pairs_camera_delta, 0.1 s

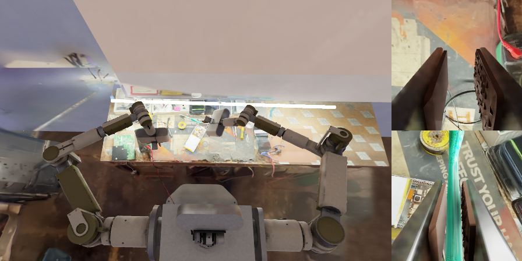R 45 -42 1310, -56 -1 83, 36 -90 24, 9. L -202 71 1232, 2 37 93, -100 6 -1, 17. Camera 1314, -1 -36 -93

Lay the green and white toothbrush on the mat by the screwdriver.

R: position x=+38 y=+20 z=+12 rotation rx=-1.1 ry=-0.5 rz=-0.8 grip=-9 | L: position x=+0 y=+0 z=+0 rotation rx=+0.1 ry=+0.0 rz=+0.0 grip=-1
